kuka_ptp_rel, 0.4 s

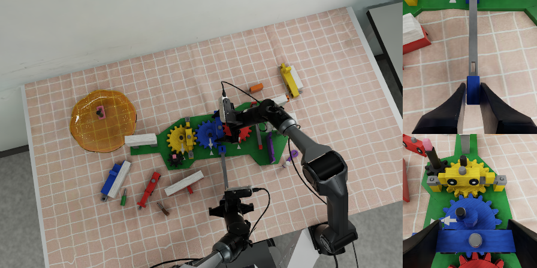R joints 14 130 -92 59 52 -104, 455 -44 68, 12 71 -69, 99 -17 0, 83. L joints -70 104 -55 46 38 -98, 207 -13 47, 50 -9 -86, -17 -98 0, 17. Camera 167 97 1180, 25 -7 -97, -27 -96 0

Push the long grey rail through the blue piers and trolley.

R: PTP_REL {A1 0.06, A2 0.99, A3 0.45, A4 0.95, A5 -0.76, A6 -1.52}
R: GRIP(80.0)
L: GRIP(0.0)
